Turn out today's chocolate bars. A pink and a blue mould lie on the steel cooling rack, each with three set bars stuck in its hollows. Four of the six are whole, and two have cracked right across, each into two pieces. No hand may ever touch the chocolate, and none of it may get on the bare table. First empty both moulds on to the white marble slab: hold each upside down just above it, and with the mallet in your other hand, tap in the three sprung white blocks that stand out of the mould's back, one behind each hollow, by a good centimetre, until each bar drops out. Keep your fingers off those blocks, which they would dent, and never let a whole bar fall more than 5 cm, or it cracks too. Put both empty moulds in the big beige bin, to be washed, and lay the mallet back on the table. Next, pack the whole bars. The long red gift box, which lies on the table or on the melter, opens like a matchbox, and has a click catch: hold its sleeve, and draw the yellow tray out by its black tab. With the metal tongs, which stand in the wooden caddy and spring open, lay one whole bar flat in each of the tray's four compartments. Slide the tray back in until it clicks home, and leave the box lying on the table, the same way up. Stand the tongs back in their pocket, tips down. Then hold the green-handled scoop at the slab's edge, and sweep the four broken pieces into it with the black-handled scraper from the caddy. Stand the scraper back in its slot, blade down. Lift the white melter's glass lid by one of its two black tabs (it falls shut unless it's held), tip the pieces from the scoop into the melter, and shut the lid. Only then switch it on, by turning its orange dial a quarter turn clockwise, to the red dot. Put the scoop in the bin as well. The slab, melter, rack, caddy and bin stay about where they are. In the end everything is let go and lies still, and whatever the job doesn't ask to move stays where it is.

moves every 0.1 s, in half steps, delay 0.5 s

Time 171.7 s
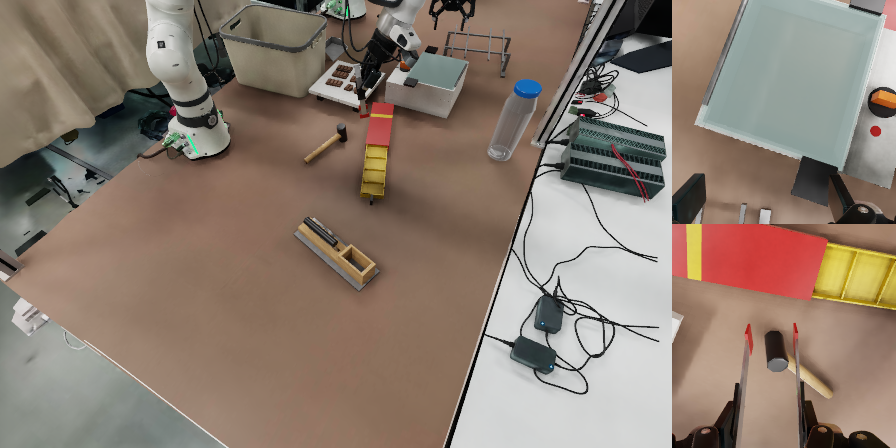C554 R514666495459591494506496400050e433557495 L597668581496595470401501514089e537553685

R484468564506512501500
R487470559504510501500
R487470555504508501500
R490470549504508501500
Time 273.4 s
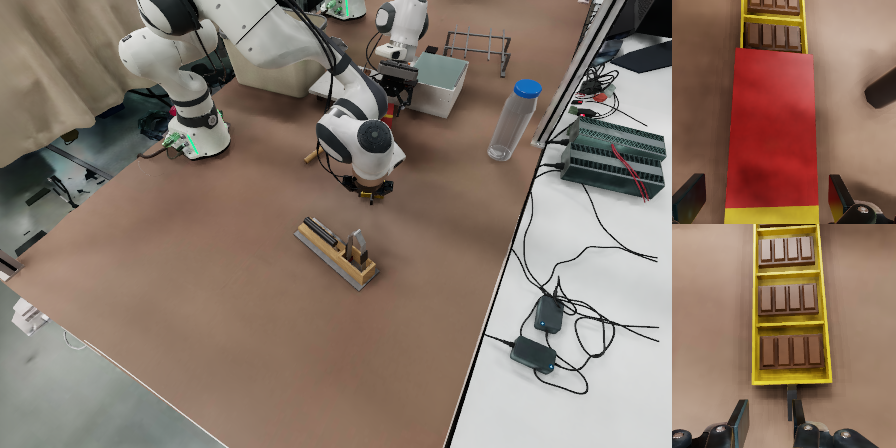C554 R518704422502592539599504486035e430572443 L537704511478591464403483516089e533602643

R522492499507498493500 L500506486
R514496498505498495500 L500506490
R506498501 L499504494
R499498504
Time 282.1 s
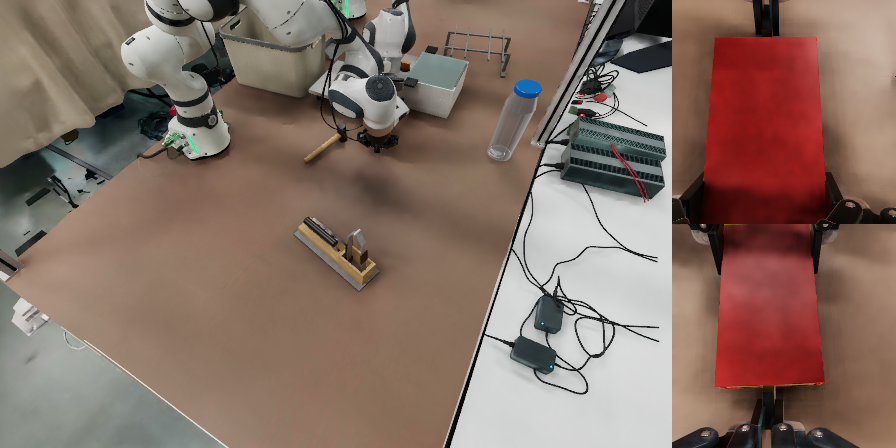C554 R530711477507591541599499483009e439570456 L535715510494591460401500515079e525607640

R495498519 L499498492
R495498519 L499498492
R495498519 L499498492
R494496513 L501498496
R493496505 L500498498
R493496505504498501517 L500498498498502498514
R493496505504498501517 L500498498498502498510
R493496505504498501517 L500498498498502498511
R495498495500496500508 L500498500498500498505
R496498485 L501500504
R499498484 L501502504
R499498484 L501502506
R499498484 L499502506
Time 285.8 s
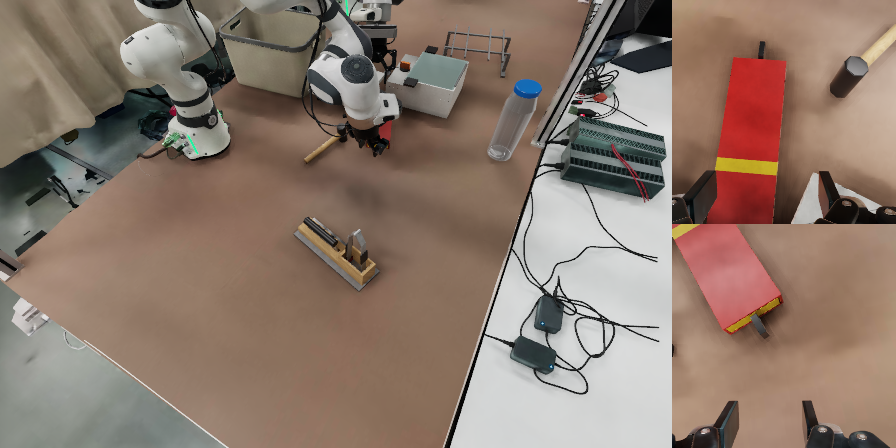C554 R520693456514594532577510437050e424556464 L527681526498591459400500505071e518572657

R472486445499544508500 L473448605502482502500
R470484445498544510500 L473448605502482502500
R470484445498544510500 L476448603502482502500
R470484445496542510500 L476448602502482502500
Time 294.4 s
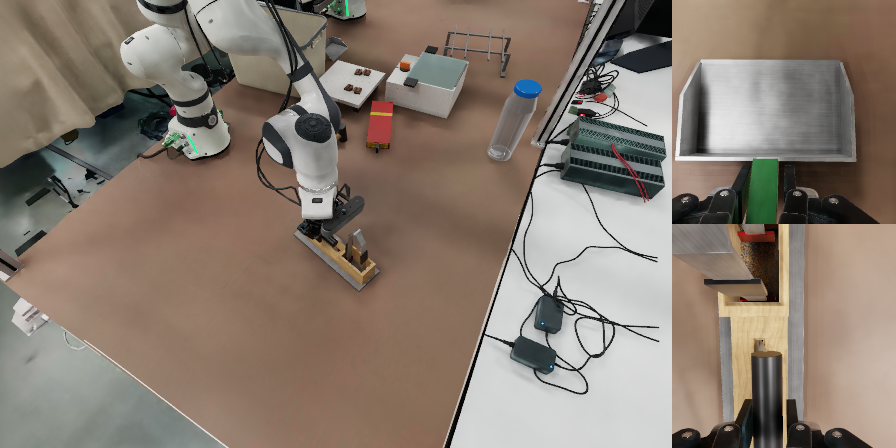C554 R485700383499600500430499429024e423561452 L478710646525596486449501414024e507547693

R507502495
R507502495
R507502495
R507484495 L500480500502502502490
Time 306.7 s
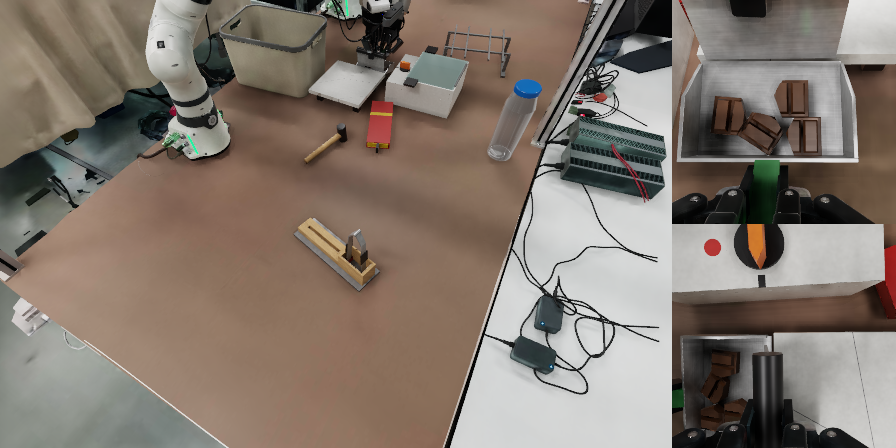C554 R530686578506600497452500412022e444570509 L542707604471579446413501548019e527554680

R448484407505502509490
R446490405505500507490
R446492405505500505490
R449494409506500503490
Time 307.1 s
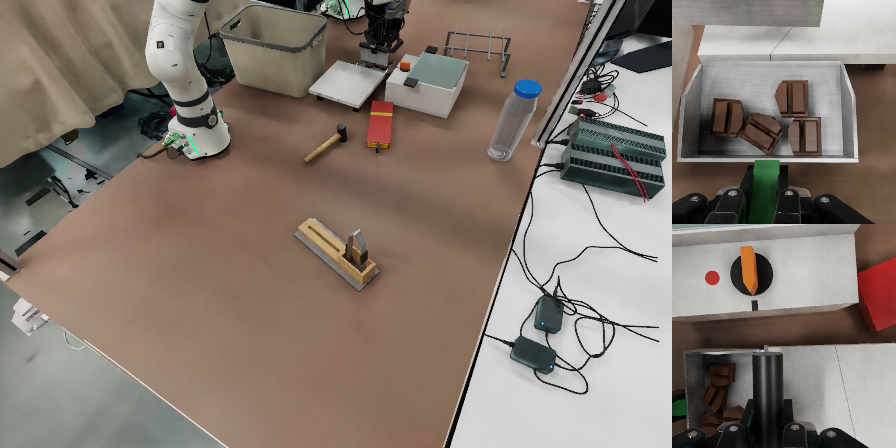C554 R533679573507600494449498414022e442567507 L542707604471579446413501548019e527553680

R451496411506500503490
R453498412508500501490
R456500416508500501490
R465500440508498499490
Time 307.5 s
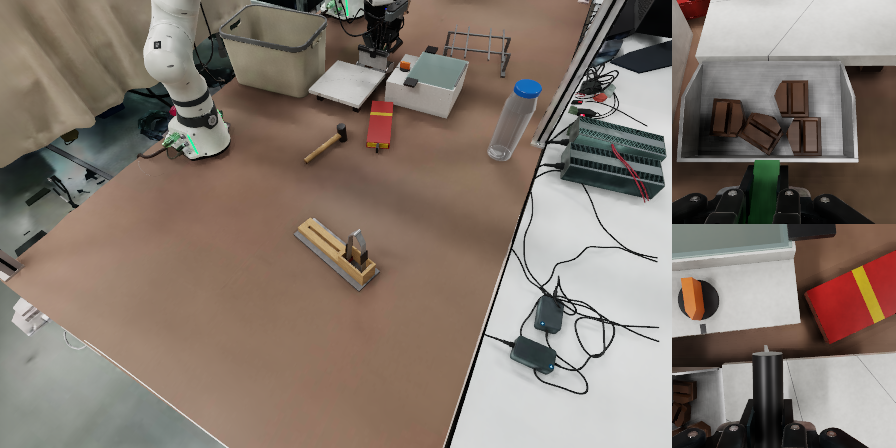C554 R530676559504600492447495415022e437561502 L541707604471579446413501549019e526553680

R468502448508498499490
R472502461509498497490
R473504463509498497490
R477504468509498497490
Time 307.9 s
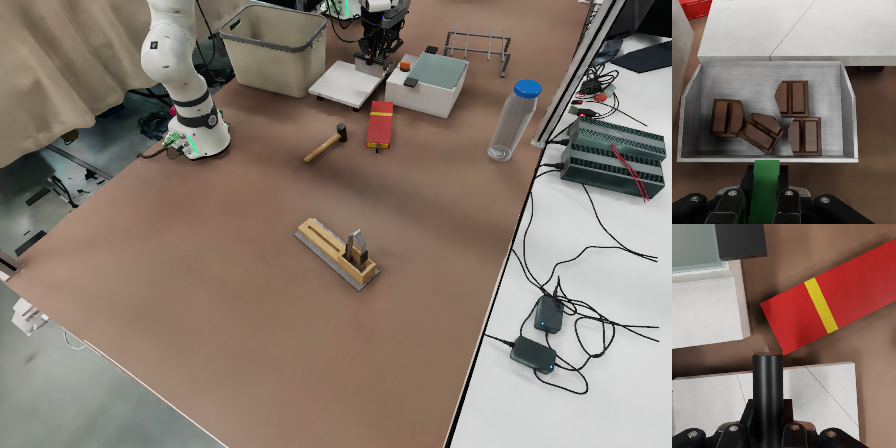C554 R526674545502599490445493417022e431556498 L542707604471579446413501548019e526553680

R478502472508498499490
R481502479508498499490
R482502483509498497490
R482504485509496497490
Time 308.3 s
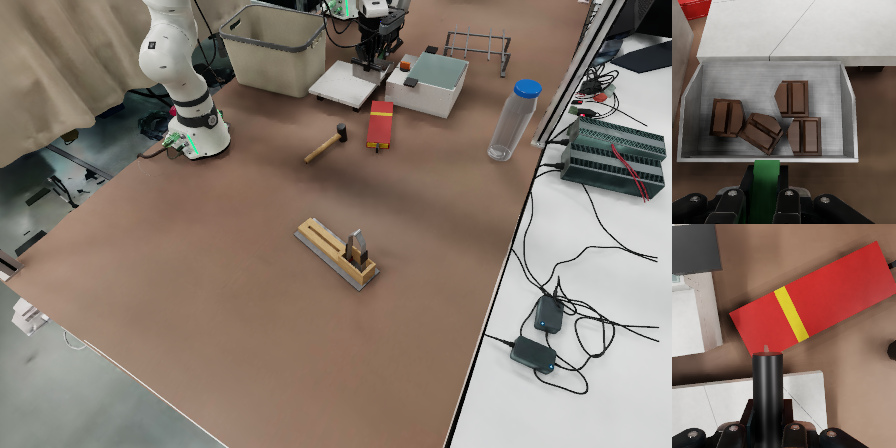C554 R523674536502599490445492417021e427553495 L542707604471579446413501549019e526553680

R482504485509496497490
R484504485509498497490
R487504492509498497490
R488504498509498497490
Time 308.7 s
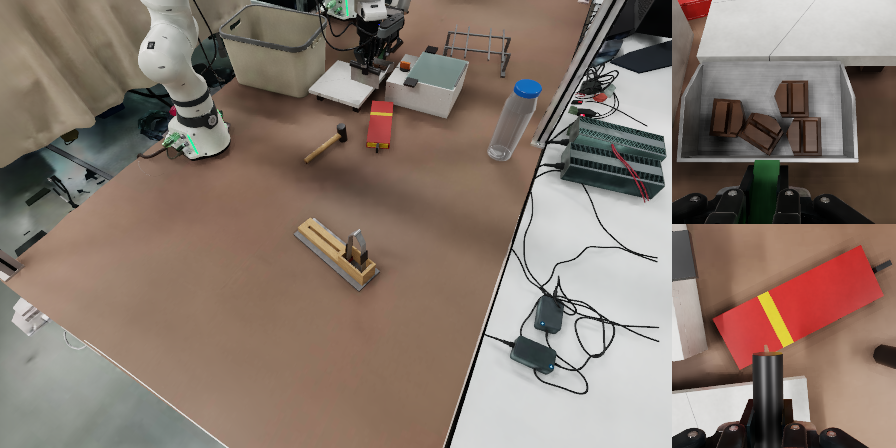C554 R522674531501599489444492417021e425552494 L542707604471579446413501549019e526553680

R490504502510496498490
R489504504510496498490
R489504504510496498490
R491504505509498497490
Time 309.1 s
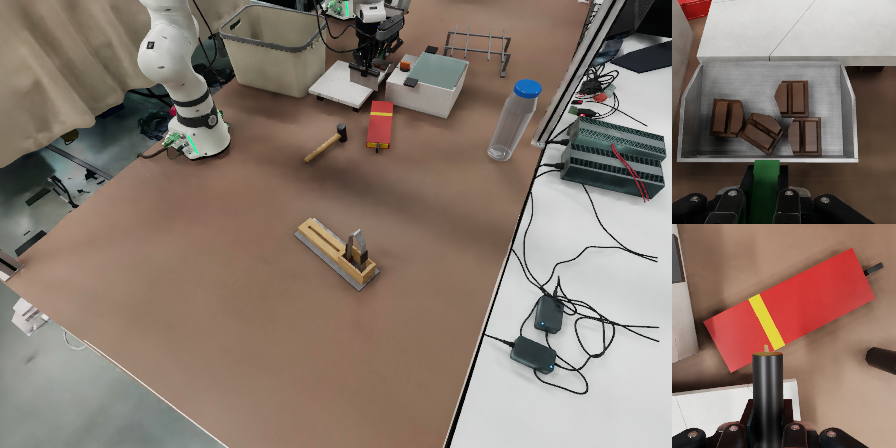C554 R521674528501599489444491418021e424551494 L542707604471579446413501549019e526553680

R491502503507498497490
R494500501
R495498503
R497498504
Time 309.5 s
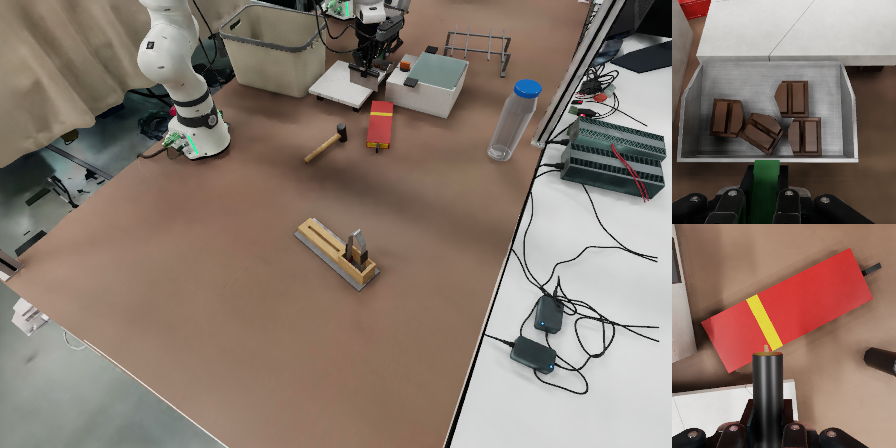C554 R521674528501599490444492417021e423551494 L542707604471579446413501549019e526553680

R499500504
R501500504
hold
hold
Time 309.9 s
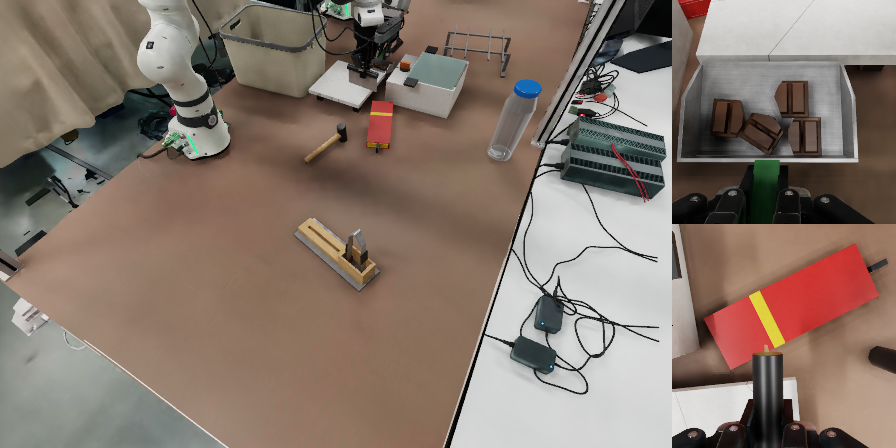C554 R520675528502600493445495417021e422550493 L542707604471579446413501549019e526553680

hold
hold
hold
hold
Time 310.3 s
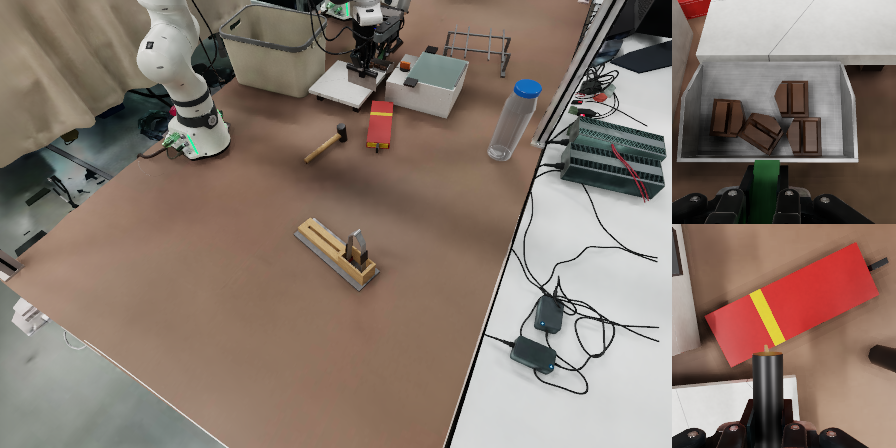C554 R519674528503600493445496416021e421550493 L542707604471579446413501549019e526553680

hold
R496502471
R491504442500502502490
R483506416
R477504401498504502490
R472502396
R469498400498504500490
R469496402
R469496402498502498490
R469496402498502498490
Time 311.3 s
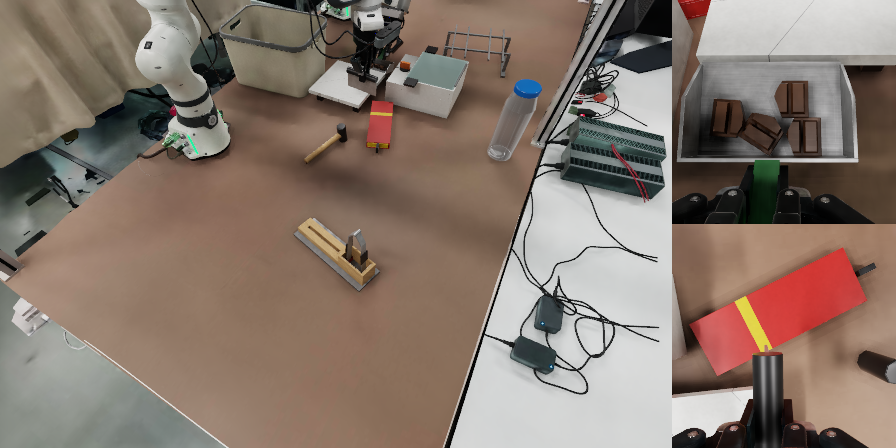C554 R519675521501600493444495417021e420550492 L542707604471579446413501549019e526553680

R469496402498504498490
R469496402
R471496402498502498490
R471496402498502498490
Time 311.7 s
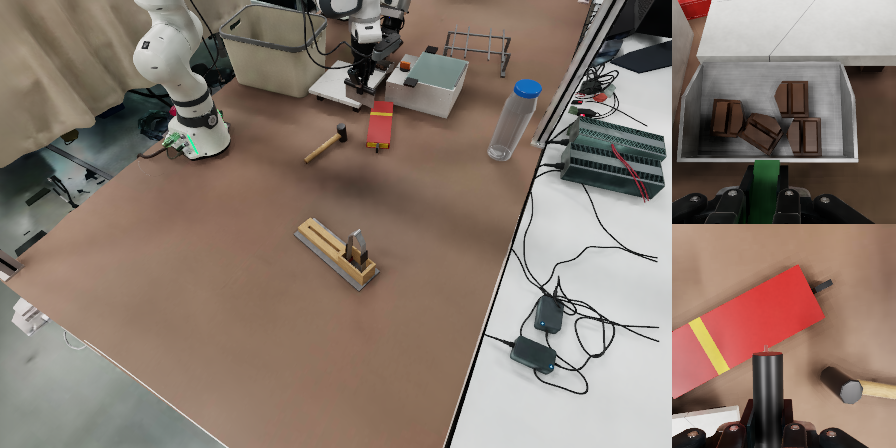C554 R516676507500600493442494419021e417548489 L542707604471579446413501549019e526553680

R471496402498502500490
R472494405498502500490
R474494407498502500490
R474494405498504498490
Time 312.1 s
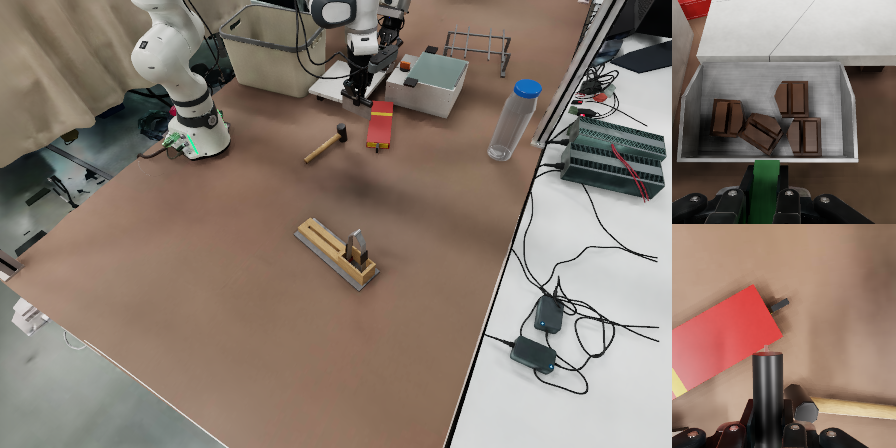C554 R513677492500600492440493420021e413547488 L542707604471579446413501549019e526554680

R474496407
R472496405498502498490
R472496405498502500490
R474496407
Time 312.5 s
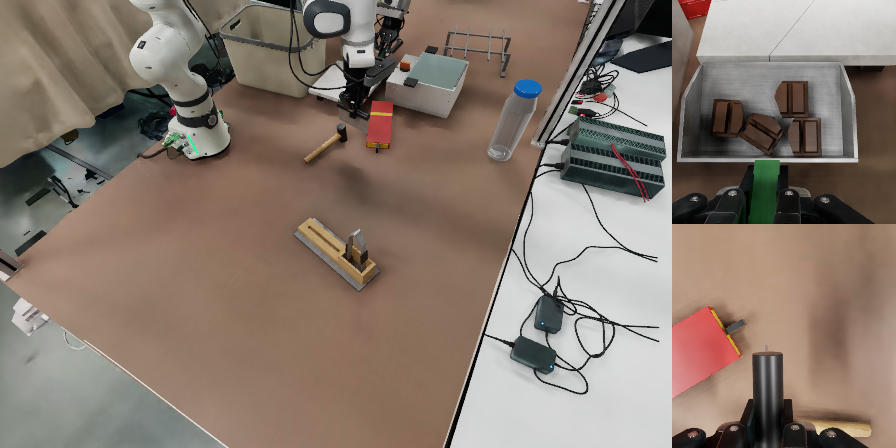C554 R510677477499600491439492421021e411546486 L542707604471579446413501549019e526554680

R474498407498502500490
R474498405
R476498405496502499490
R477500403
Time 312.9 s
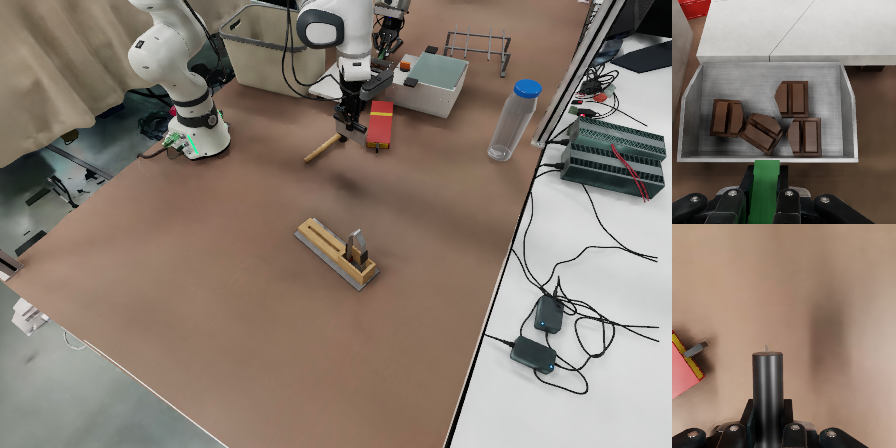C554 R507677463499600491436492423021e410546483 L542707604471579446413501549019e526554680

R477502403
R479504402496500499490
R479508400
R482510398496500501490
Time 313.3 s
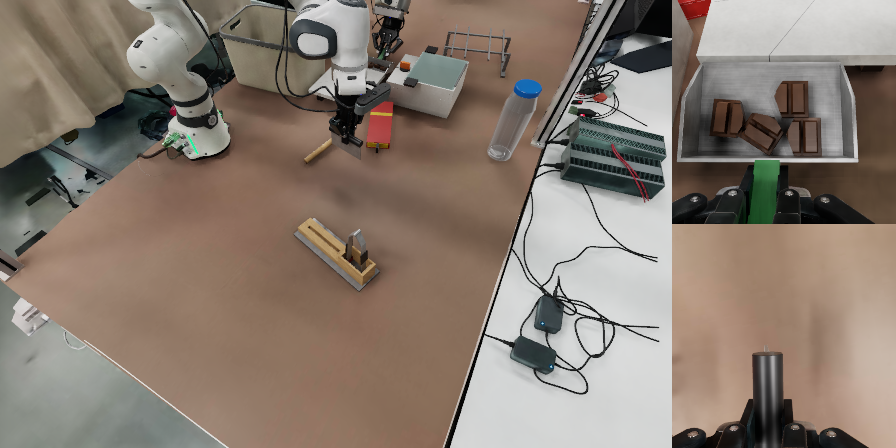C554 R503677449498600491435492425021e409546481 L542707604471579446413501549019e526554680

R484512398
R486512395495500503490
R488514393
R488516393495500503490
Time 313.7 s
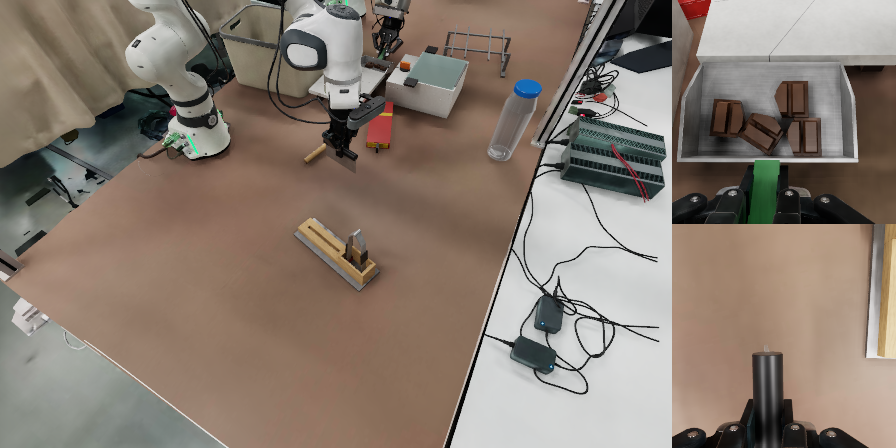C554 R499677435499600490433492426021e408546478 L542707604471579446413501549019e526554680

R489518391
R487520391
R486522393496500501490
R486528395
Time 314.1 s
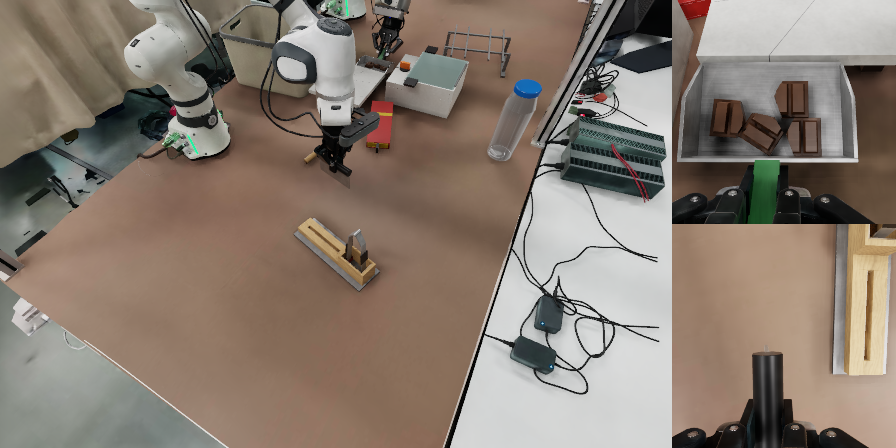C554 R495678422499599490432492427021e409546475 L542707604471579446413501549019e526554680

R489534403
R491534416497500504490
R495532428
R504524450
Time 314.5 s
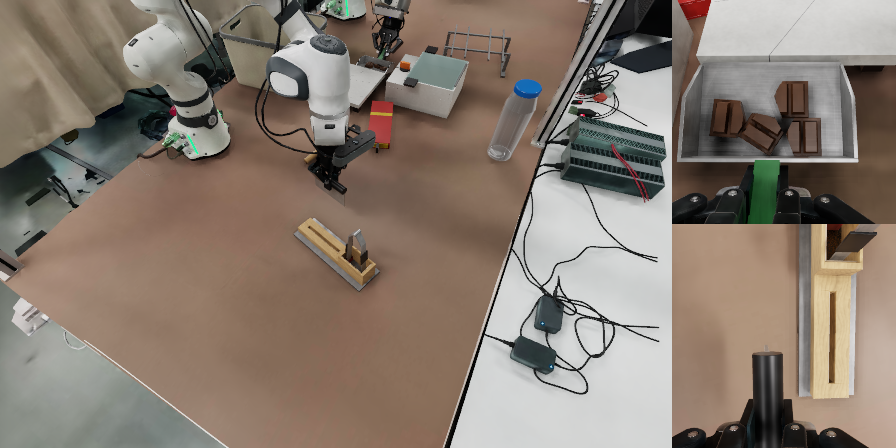C554 R491679407498599489431491428021e412548471 L542707604471579446413501549019e526554680

R507524459
R505524466
R503524468
R501524468
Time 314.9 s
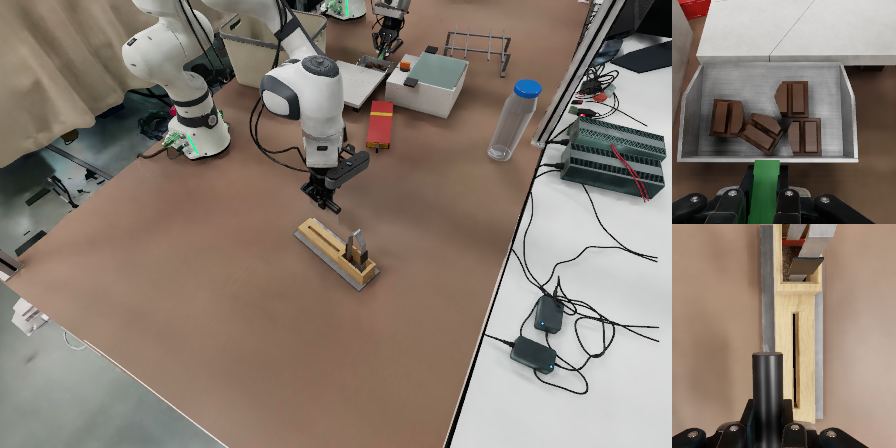C554 R488683395498599488430490430021e415551466 L542707604471579446413501549019e526554680

R501522470
R503520470
R502518472
R504518472
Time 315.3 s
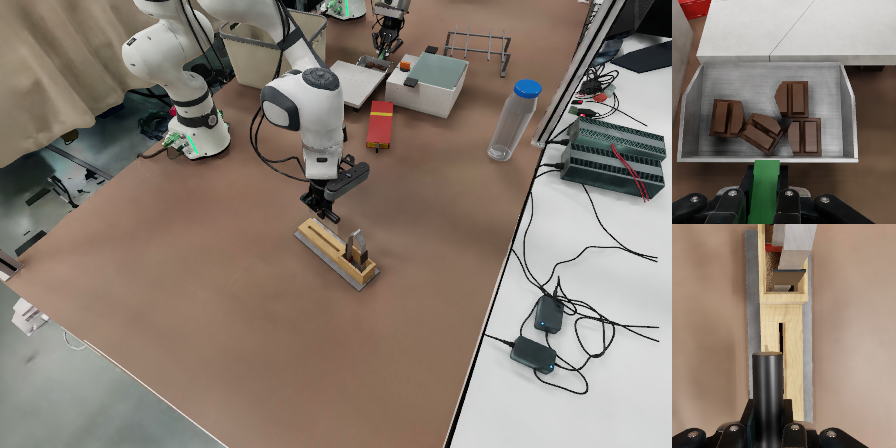C554 R487686390497599488430490430021e417553462 L542707604471579446413501549019e526554680

R504516476
R505512481
R504508485
R506506487
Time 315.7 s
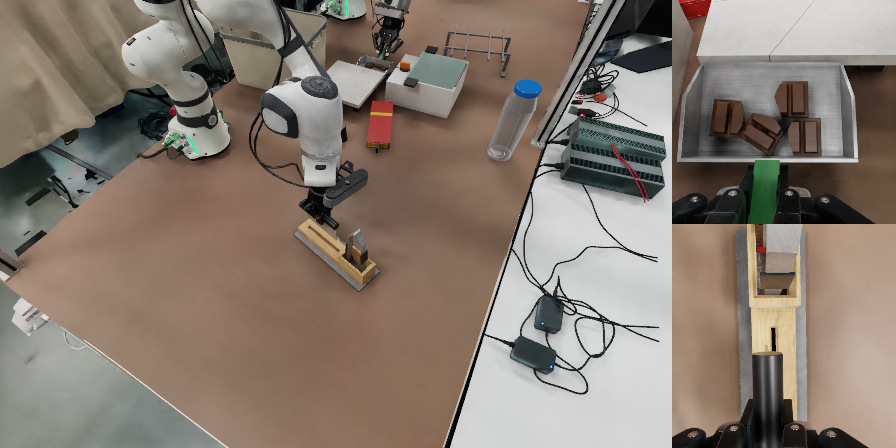C554 R486689388497599488430490430021e418554461 L542707604471579446413501549019e526554680

R506504487
R504504488
R503504492
R503504496
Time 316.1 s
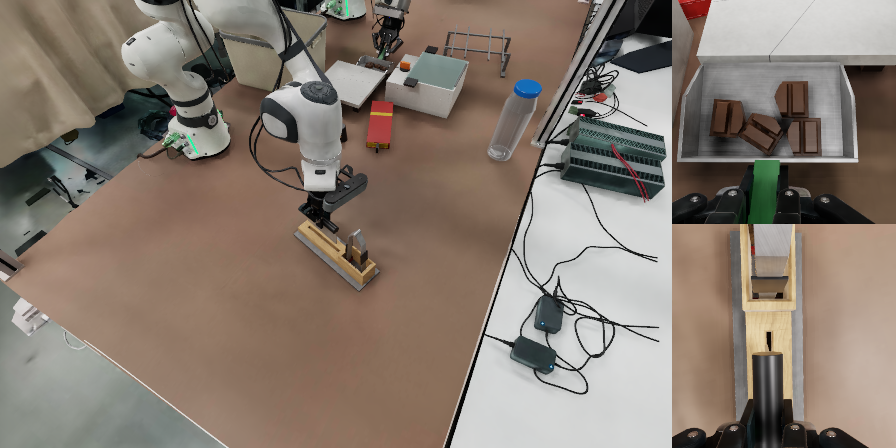C554 R486690386497599488430490430021e419555459 L542707604471579446413501549019e526554680

R504502501
R504500503
hold
hold
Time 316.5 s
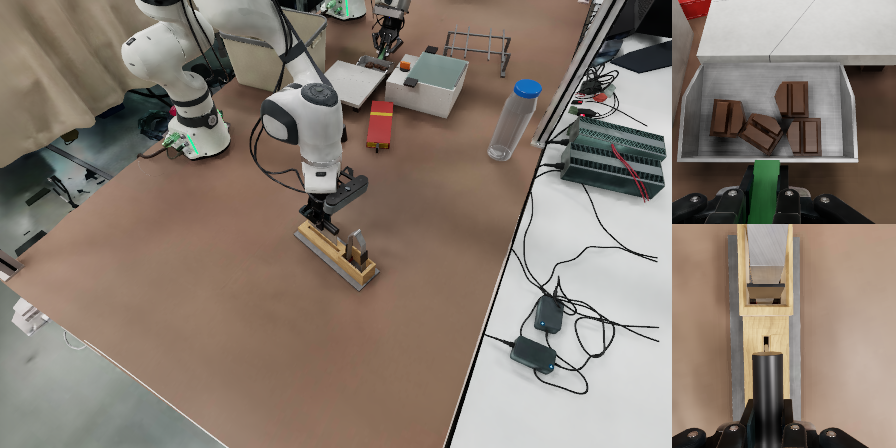C554 R486690385497599488430489429021e420555459 L542707604471579446413501549019e526554680

hold
hold
hold
hold
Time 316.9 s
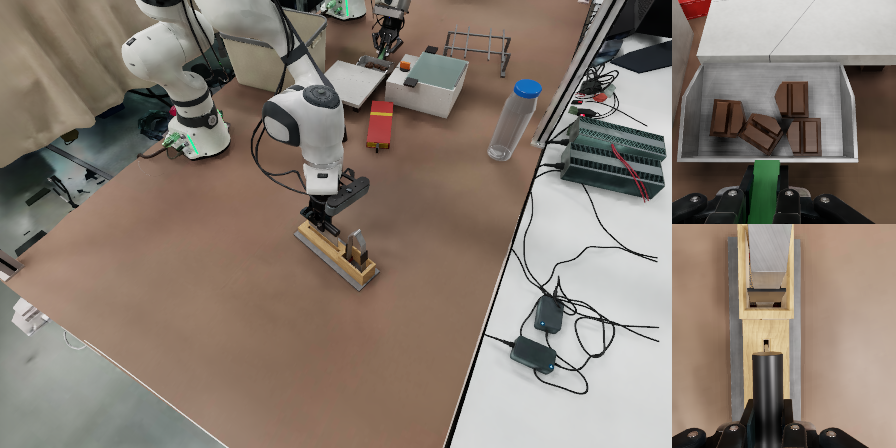C554 R487691384497599488431489429021e421556459 L542707604471579446413501549019e526554680

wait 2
R498508502498502498490
R498518500
R498518500
R496524501
R495526503
R497522504
R497522504
R497522504
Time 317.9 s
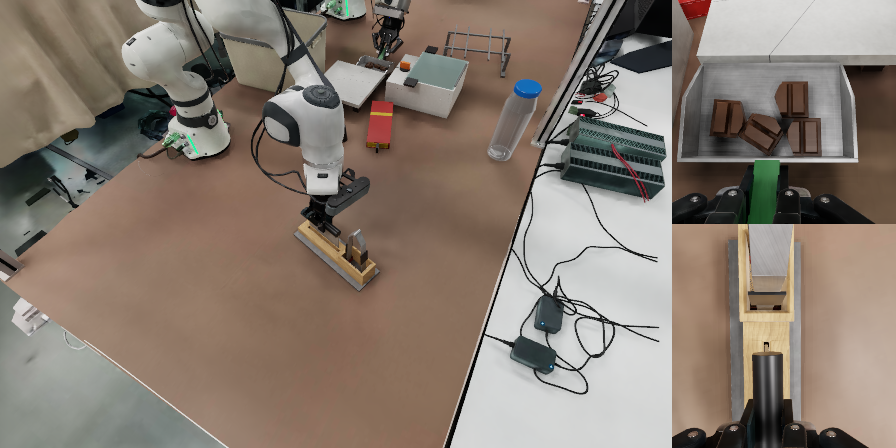C554 R487691384497599487430489429021e421556458 L542707604471579446413501549019e526554680

R497520504
R497520504
R497520504
R497514504
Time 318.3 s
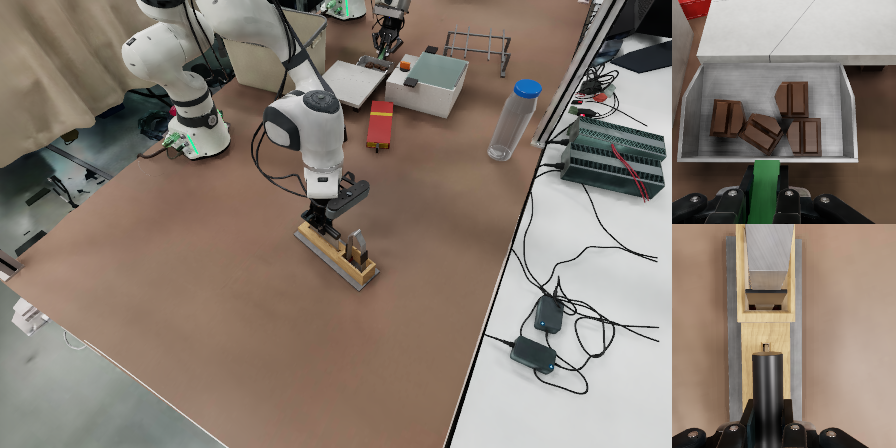C554 R487694384497599487431489429021e422557457 L542707604471579446413501549019e526554680

R495510503
R495508503
R497506504
R497506504
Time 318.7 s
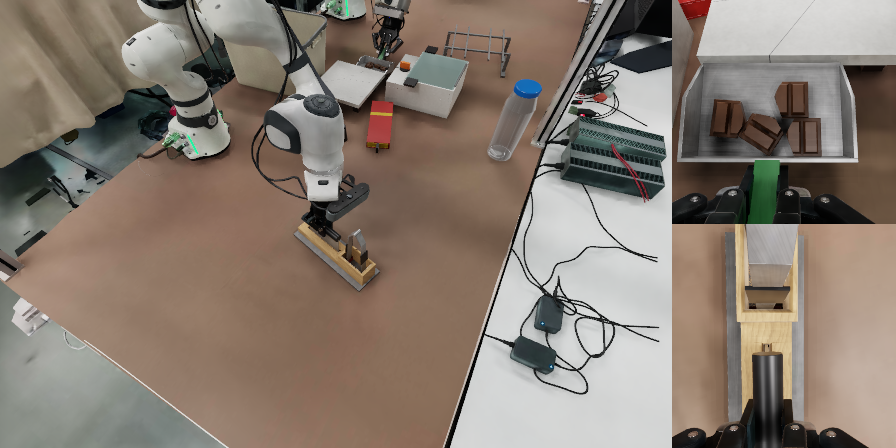C554 R487696384498599487431489429021e423558457 L542707604471579446413501549019e526554680

R497506504
R497506504
R497504504
R497502504
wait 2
